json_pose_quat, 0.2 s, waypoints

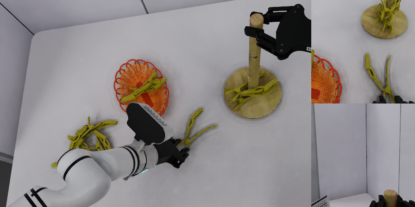R 467 -46 322, 39 91 -9, 92 -40 0, 22. L 334 126 18, 32 -36 -88, -75 -66 1, 23. Camera 144 -12 863, 33 22 -92, 2 -97 -22
{"right": {"position": [0.467, -0.046, 0.322], "rotation": [0.371, -0.615, -0.406, -0.565], "gripper": 0.022}, "left": {"position": [0.334, 0.126, 0.018], "rotation": [0.105, 0.883, -0.397, 0.225], "gripper": 0.023}}

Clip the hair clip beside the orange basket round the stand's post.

{"right": {"rotation": [0.370, -0.615, -0.405, -0.566], "gripper": 0.000}, "left": {"position": [0.335, 0.126, 0.034], "rotation": [0.103, 0.883, -0.398, 0.226], "gripper": 0.009}}
